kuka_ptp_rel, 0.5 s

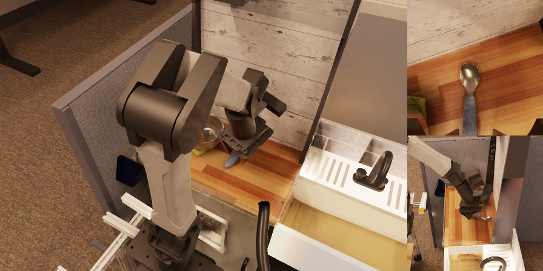R joints 0 91 49 -25 2 18, 305 9 32, 40 -4 -92, -29 -95 -9, 46. Camera -192 -183 640, 61 35 -71, 50 -87 0

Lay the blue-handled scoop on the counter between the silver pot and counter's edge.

PTP_REL {A1 0.15, A2 2.55, A3 -0.15, A4 2.42, A5 -0.01, A6 0.21}
GRIP(46.9)
